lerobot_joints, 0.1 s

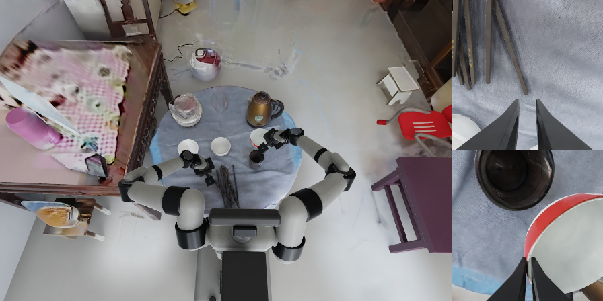R joints -59 46 -70 -82 -22 -13 -49, 508 -182 164, 20 18 -96, 73 63 27, 5. L joints -46 57 -71 -106 -44 -18 -55, 369 155 89, 5 -8 -100, -41 91 -9, 16. Camera -140 48 1279, 48 0 -88, 1 -100 0
{"right_j1.pos": -59.4, "right_j2.pos": 46.4, "right_j3.pos": -69.5, "right_j4.pos": -82.4, "right_j5.pos": -21.8, "right_j6.pos": -12.8, "right_j7.pos": -49.5, "right_grip.pos": 5, "left_j1.pos": -46.1, "left_j2.pos": 57.5, "left_j3.pos": -70.9, "left_j4.pos": -105.8, "left_j5.pos": -44.5, "left_j6.pos": -17.8, "left_j7.pos": -55.1, "left_grip.pos": 17}

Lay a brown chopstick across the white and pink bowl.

{"right_j1.pos": -59.2, "right_j2.pos": 47.6, "right_j3.pos": -68.8, "right_j4.pos": -80.9, "right_j5.pos": -22.4, "right_j6.pos": -15.2, "right_j7.pos": -48.7, "right_grip.pos": 0, "left_j1.pos": -46.3, "left_j2.pos": 56.9, "left_j3.pos": -71.7, "left_j4.pos": -107.0, "left_j5.pos": -44.8, "left_j6.pos": -17.1, "left_j7.pos": -56.2, "left_grip.pos": 17}
